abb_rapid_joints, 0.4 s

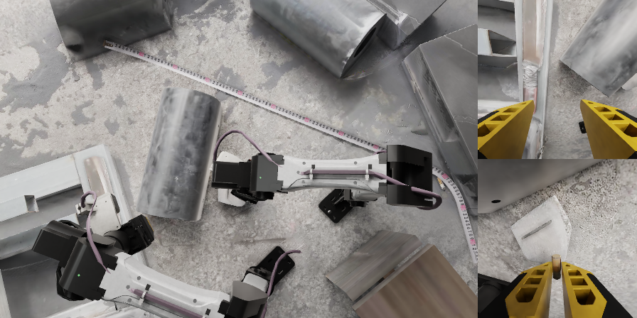R joints 43 89 61 -56 -1 26, 207 25 77, 6 10 -99, 29 -95 -7, 10. L joints 25 98 99 -85 6 42, 304 299 199, 14 -5 -99, -29 -96 1, 61. Camera 182 81 981, 10 -9 -99, -69 -72 0
T_ROB_R: MoveAbsJ [42.8,89.1,61.0,-55.7,-1.2,26.3], vmax, fine, tool0;
T_ROB_R: g_MoveTo 9.9;
T_ROB_L: MoveAbsJ [24.8,98.1,98.7,-84.5,6.2,41.7], vmax, fine, tool0;
T_ROB_L: g_MoveTo 61.0;

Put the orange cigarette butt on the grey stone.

T_ROB_R: MoveAbsJ [44.6,87.4,61.6,-55.6,-0.1,28.8], vmax, fine, tool0;
T_ROB_R: g_MoveTo 6.7;
T_ROB_L: g_MoveTo 61.4;
